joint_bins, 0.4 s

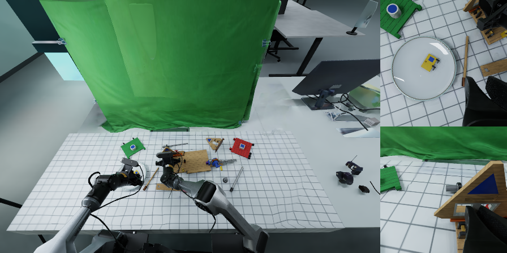R joints 58 140 -95 79 -49 -57, 438 117 54, 90 16 -42, 17 -98 0, 9. L joints -6 63 -38 -8 40 17, 257 242 140, 46 -16 -87, -32 -95 1, 23. Camera -58 -43 899, 65 2 -76, 2 -100 -1

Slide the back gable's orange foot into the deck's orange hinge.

122 119 148 112 130 145 0 128 128 128 128 128 128 60
